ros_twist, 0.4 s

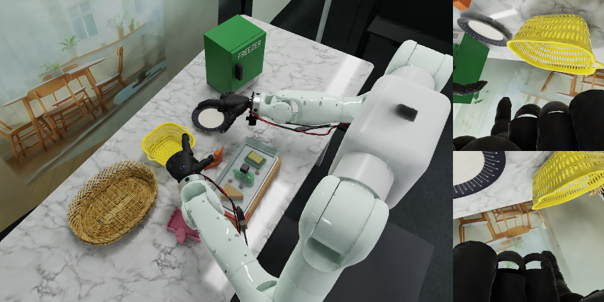R 506 -97 112, 26 83 -49, -96 16 -24, 93, tips -42 -84 201, -29 -204 193, -10 -130 105, 7 -131 92, 23 -123 99. L 457 69 136, 6 -76 -65, 99 -5 15, 86, tips -63 92 204, -58 200 190, -21 130 100, -12 126 86, 11 123 92. Camera 24 545 1079, 32 -48 -82, -83 -55 0

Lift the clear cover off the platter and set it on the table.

right_twist: {linear: {x: 0.000, y: 0.000, z: 0.000}, angular: {x: 0.00, y: 0.00, z: 0.00}}
right_gripper: {position: 0.093}
right_thumb: {thumb_x: 0.000, thumb_y: 0.000, thumb_z: 0.000}
right_index: {index_x: 0.000, index_y: 0.000, index_z: 0.000}
right_middle: {middle_x: 0.000, middle_y: 0.000, middle_z: 0.000}
right_ring: {ring_x: 0.000, ring_y: 0.000, ring_z: 0.000}
right_little: {little_x: 0.000, little_y: 0.000, little_z: 0.000}
left_twist: {linear: {x: -0.106, y: -0.027, z: 0.027}, angular: {x: 0.13, y: 0.08, z: 0.08}}
left_gripper: {position: 0.075}
left_thumb: {thumb_x: 0.017, thumb_y: 0.015, thumb_z: 0.005}
left_index: {index_x: 0.014, index_y: -0.014, index_z: 0.004}
left_middle: {middle_x: 0.000, middle_y: 0.000, middle_z: 0.000}
left_ring: {ring_x: 0.000, ring_y: 0.000, ring_z: 0.000}
left_little: {little_x: 0.000, little_y: 0.000, little_z: 0.000}
